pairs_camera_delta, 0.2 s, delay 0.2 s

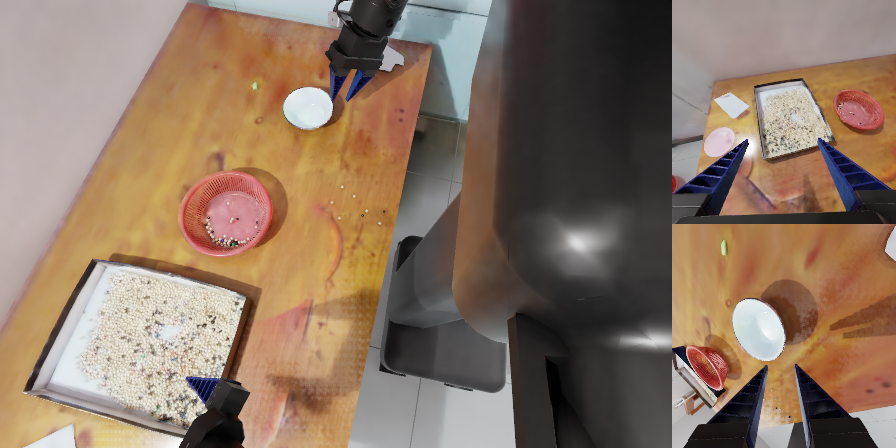R 10 -278 752, -39 50 78, 81 -22 54, 40. L -201 237 406, -72 -15 67, 45 -84 29, 103. Camera 689, 0 -34 -94

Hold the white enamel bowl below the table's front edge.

R: position x=-2 y=-23 z=+8 rotation rx=-0.5 ry=-2.4 rz=-0.3 grip=-1
